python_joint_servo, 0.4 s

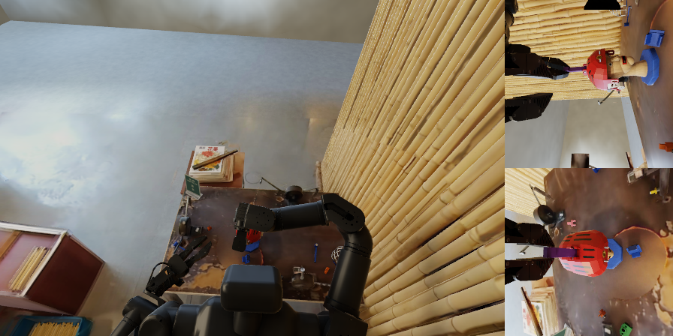R joints -118 -21 110 -118 7 20 81, 453 16 292, 50 -10 -86, 20 98 0, 18. L joints 60 41 24 -141 -144 14 20, 337 193 264, 73 -68 7, 68 73 6, 26. Camera -99 -3 1261, 66 1 -75, 5 -100 2
right.servo_j([-2.064, -0.374, 1.920, -2.057, 0.127, 0.356, 1.408])
right.gripper.move(0.018)
left.servo_j([1.039, 0.723, 0.415, -2.459, -2.512, 0.236, 0.355])
left.gripper.move(0.026)

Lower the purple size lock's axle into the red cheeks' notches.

right.servo_j([-2.050, -0.377, 1.941, -1.969, 0.142, 0.270, 1.377])
right.gripper.move(0.016)
left.gripper.move(0.027)
